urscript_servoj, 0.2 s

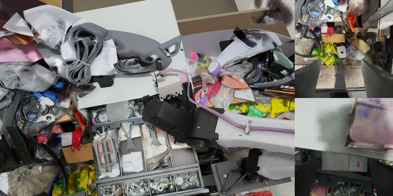R joints 60 78 45 -21 40 38, 236 -92 1246, 79 6 -62, 12 -99 6, 87. L joints 6 33 50 -59 7 3, 174 310 1345, 74 -5 -67, -2 -100 5, 68. Camera 1 -9 1916, 37 -4 -93, -19 -98 -4
servoj([1.0448, 1.3600, 0.7848, -0.3697, 0.7068, 0.6572]) # right
rq_move(1) # right
servoj([0.1106, 0.5836, 0.8711, -1.0323, 0.1308, 0.0572]) # left
rq_move(55) # left

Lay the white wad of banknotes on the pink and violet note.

servoj([1.0438, 1.3600, 0.7846, -0.3688, 0.7069, 0.6560]) # right
rq_move(79) # right
rq_move(54) # left
